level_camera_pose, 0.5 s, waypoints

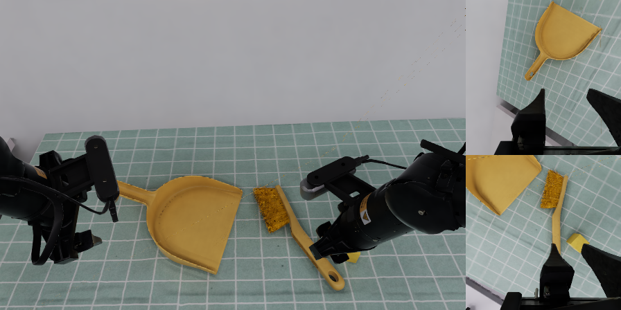R 145 480 258, -16 95 27, 88 2 47, 50. L -225 412 268, 7 93 37, 32 33 -89, 76. Camera 567, -2 73 68, 100 3 0
R536620315484595527588502547050 L444603317507593537532533411076

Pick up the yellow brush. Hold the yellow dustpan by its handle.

R533622315485596525587501549048 L444608332506597523495523403067
